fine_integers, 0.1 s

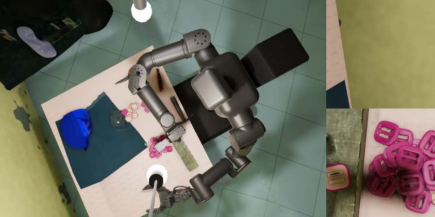R 277 83 111, 0 -1 -100, 21 -98 1, 58. L 591 328 201, 93 -27 -24, -28 -96 0, 108. Camera 340 80 1512, -6 -11 -99, -90 44 0
27745,8272,11117,31194,3248,32,5768,59056,32827,20085,23181,-3270,18230,10800

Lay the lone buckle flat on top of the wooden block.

done
